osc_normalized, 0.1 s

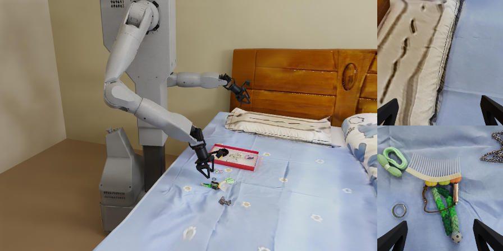R 384 -406 83, 38 -9 -92, -23 -97 0, 73. L 597 287 286, 77 7 -63, -3 -99 -15, 89. Base. Camera 463 -1918 893, -12 93 -34, 99 12 0

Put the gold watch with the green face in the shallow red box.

[0.031, 0.001, -0.069, 0.002, 0.001, -0.006, -0.65, 0.000, 0.000, 0.000, 0.000, 0.000, 0.000, -0.97, 0.000, 0.000, 0.000]
